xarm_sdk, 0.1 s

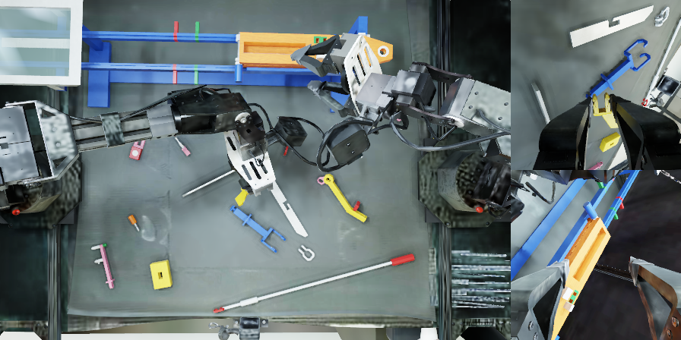R 166 -90 280, 31 73 -61, 45 45 77, 60. L -9 -3 76, -56 -12 -82, -73 -40 55, 17. Camera 10 -13 839, 2 0 -100, 0 -100 0
right.set_servo_cartesian([166.2, -90.5, 280.1, 128.3, -10.6, 148.6])
right.set_gripper_position(847)
left.set_servo_cartesian([-9.4, -2.8, 75.9, 145.9, 7.9, -66.8])
left.set_gripper_position(235)

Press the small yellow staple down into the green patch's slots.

right.set_servo_cartesian([166.2, -90.5, 279.9, 128.3, -10.6, 148.5])
right.set_gripper_position(850)
left.set_servo_cartesian([-21.0, 2.7, 88.9, 142.0, 13.7, -59.1])
left.set_gripper_position(0)
